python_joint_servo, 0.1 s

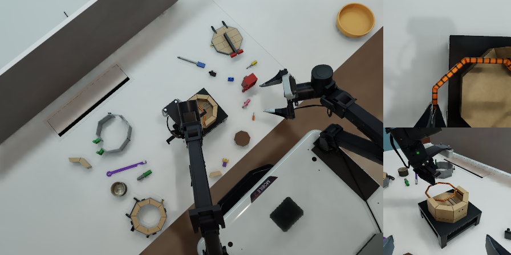R joints -4 49 34 -6 -54 -19, 276 -184 226, 60 76 -24, 79 -62 -1, 88. L joints -34 117 107 -58 -11 -26, 420 69 114, 36 -3 -93, -8 -100 0, 4. Camera 204 200 1200, 17 -13 -98, -69 -73 -2
right.servo_j([-0.070, 0.861, 0.585, -0.100, -0.941, -0.331])
right.gripper.move(0.088)
left.servo_j([-0.588, 2.049, 1.863, -1.019, -0.200, -0.458])
left.gripper.move(0.004)

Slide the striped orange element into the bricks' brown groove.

left.servo_j([-0.594, 2.060, 1.867, -1.018, -0.194, -0.462])
left.gripper.move(0.000)
